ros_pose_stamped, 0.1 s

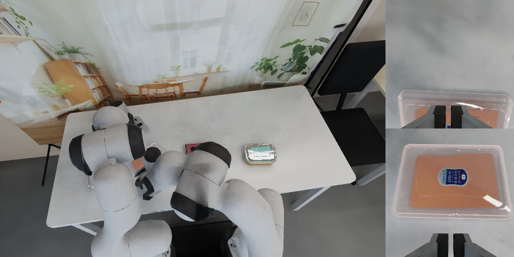R 375 195 70, 22 14 -97, 54 -84 0, 5. L 534 300 79, -21 -9 -97, 54 -84 -4, 5. Camera -131 20 1182, 55 -4 -83, -10 -99 -2
right_pose: {position: {x: 0.3753, y: 0.1954, z: 0.0704}, orientation: {x: -0.951, y: -0.279, z: -0.124, w: 0.035}}
right_gripper: {position: 0.0047}
left_pose: {position: {x: 0.5338, y: 0.3004, z: 0.0790}, orientation: {x: 0.952, y: 0.284, z: -0.113, w: 0.015}}
left_gripper: {position: 0.0049}

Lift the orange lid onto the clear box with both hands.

right_pose: {position: {x: 0.3755, y: 0.1925, z: 0.0685}, orientation: {x: -0.954, y: -0.272, z: -0.119, w: 0.035}}
right_gripper: {position: 0.0059}
left_pose: {position: {x: 0.5417, y: 0.2952, z: 0.0701}, orientation: {x: 0.954, y: 0.273, z: -0.118, w: 0.031}}
left_gripper: {position: 0.0063}
